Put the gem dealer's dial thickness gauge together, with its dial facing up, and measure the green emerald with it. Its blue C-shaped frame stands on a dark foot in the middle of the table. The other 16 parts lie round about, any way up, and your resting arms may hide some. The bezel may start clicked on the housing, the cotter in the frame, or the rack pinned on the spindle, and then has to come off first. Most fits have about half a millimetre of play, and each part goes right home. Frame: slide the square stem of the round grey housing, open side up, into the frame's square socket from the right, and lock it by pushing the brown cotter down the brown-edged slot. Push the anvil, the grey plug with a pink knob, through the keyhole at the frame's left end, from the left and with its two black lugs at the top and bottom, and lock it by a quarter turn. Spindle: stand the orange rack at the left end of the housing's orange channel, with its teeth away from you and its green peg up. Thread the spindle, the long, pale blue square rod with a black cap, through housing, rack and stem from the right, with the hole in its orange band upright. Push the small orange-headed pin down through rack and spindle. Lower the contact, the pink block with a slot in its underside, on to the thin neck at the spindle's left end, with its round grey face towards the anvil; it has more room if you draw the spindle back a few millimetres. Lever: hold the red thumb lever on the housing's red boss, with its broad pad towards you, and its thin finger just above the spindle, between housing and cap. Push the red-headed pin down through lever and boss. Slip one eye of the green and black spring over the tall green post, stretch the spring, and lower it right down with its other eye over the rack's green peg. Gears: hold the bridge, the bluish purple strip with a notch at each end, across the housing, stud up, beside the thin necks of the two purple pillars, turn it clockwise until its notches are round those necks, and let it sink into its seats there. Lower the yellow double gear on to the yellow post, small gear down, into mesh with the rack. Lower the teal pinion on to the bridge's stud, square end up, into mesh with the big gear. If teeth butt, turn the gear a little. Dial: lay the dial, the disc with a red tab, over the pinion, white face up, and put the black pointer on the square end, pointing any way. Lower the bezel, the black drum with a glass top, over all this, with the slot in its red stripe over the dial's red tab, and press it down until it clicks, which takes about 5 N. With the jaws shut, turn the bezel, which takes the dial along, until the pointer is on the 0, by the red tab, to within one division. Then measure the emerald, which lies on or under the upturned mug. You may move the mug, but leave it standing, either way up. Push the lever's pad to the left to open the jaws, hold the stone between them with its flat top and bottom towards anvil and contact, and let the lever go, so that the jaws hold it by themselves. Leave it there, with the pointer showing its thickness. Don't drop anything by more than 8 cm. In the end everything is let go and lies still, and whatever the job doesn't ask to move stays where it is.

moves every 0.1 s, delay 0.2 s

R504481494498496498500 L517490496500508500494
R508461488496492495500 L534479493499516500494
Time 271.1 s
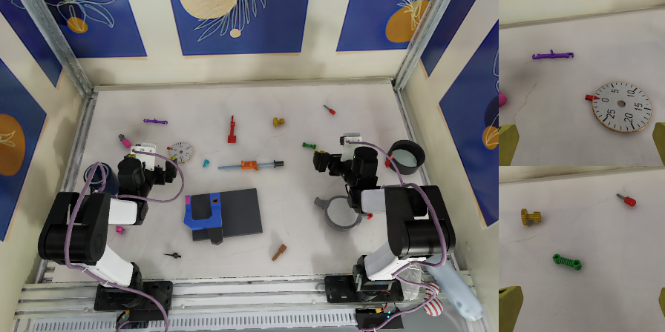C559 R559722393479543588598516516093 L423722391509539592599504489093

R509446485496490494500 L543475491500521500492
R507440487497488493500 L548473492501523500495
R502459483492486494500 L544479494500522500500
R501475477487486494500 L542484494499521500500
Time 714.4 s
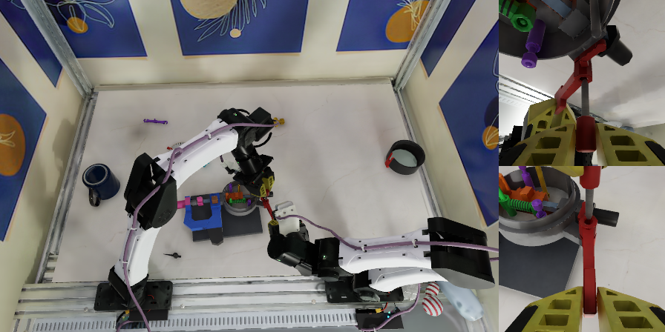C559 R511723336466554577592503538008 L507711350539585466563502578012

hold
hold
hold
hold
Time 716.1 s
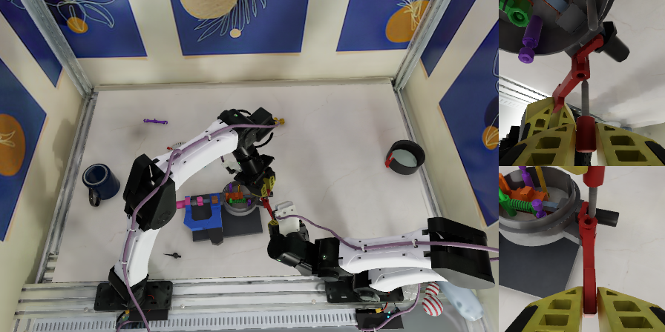C559 R511723336466554577592503538008 L508711350539586468563500578012

L499501499
hold
hold
hold
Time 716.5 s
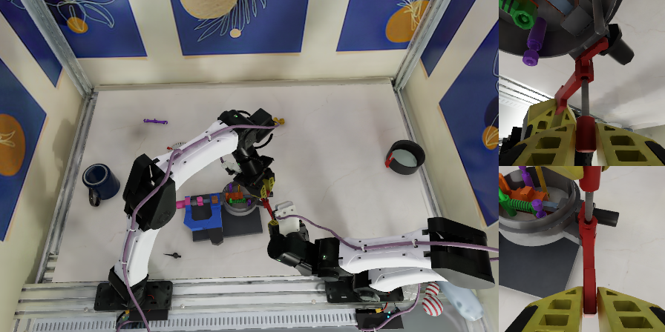C559 R511723336466554577592503538008 L507711349539586467563501578012

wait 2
L500501500
L500502500
L501502500
L501503501
L501503501
L501504500
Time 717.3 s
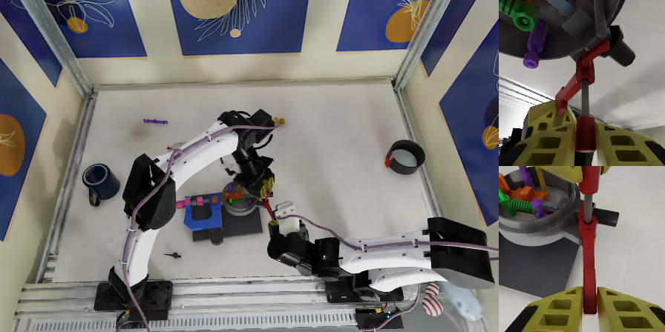C559 R511723336466554577592503538008 L507712349539586467563501578012

L500505500
L500506500
L500505500
L500505500
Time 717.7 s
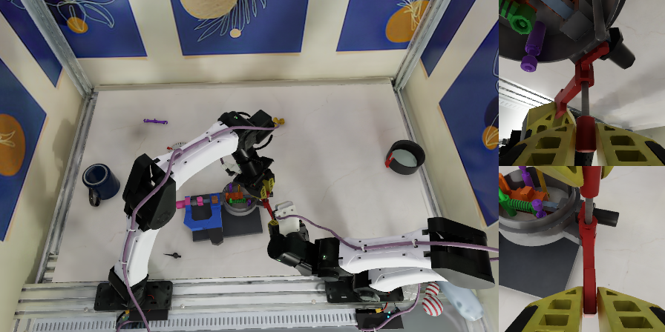C559 R511723336466554577592503538008 L507713349539586467563501578012

L500504500
L500503500
hold
hold
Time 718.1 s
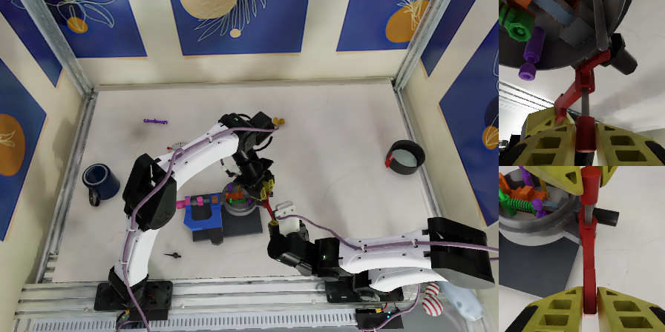C559 R511723336466554577592503538008 L507714349539586467563501578012

hold
L500501500
L501502500
L501503500
L501504500
L501505500
L501504500
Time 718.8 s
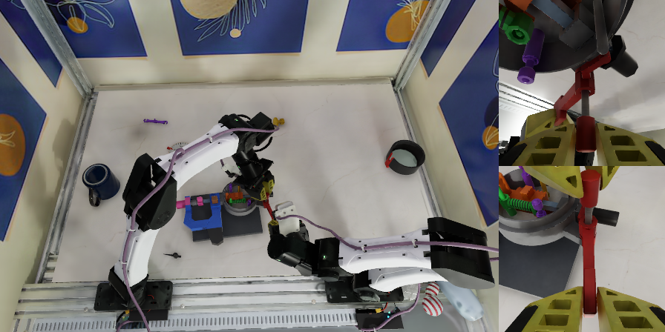C559 R511723336466554577592503538008 L507715349539586467563501578012

L501504500
L501504500
L500505500
L500505500
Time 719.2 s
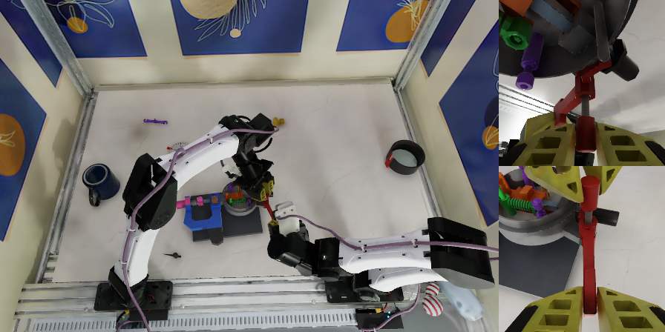C559 R511723336466554577592503538008 L507716349539586467563501578012

L500504500
L500502500
hold
hold
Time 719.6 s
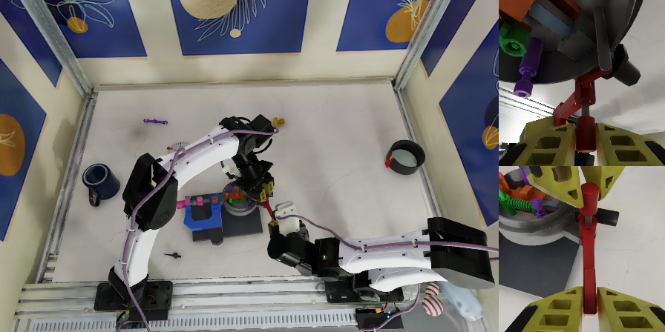C559 R511723336466555577592503538008 L507717349539586468563501578012

L501502500
L501503500
L501504500
L501505500
R500499500500501500514 L501506500
L501506500
L501505500
R500499500500500500493 L501506500
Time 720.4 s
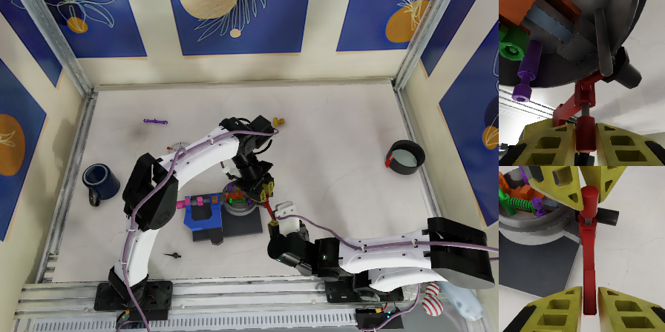C559 R511723336466555577592503538009 L507718349539586468563501578012

L501506500
R500499500500500500504 L500506500
R500499500500500500507 L500506500
L501506500
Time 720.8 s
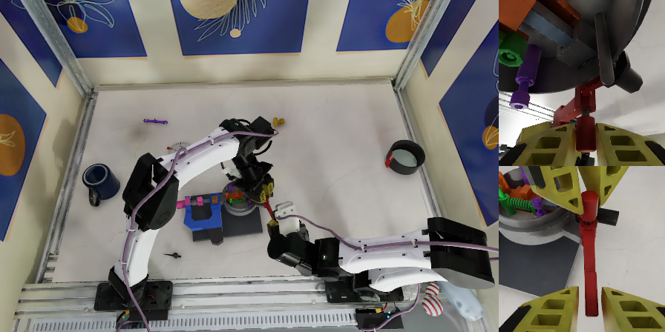C559 R511723336466555577592503538014 L507719349539586468563501578012

L500506500
L500506499
L500505499
L500504500
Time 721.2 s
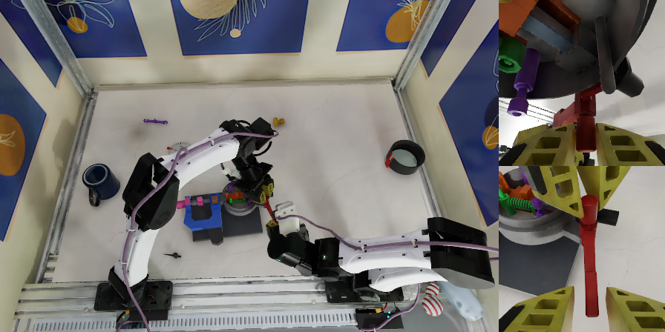C559 R511723336466555577592503538020 L507720349539586468563500578012

L500502500
L500502499
L500503499
L500502499
L500502500
L500502500
L500502500
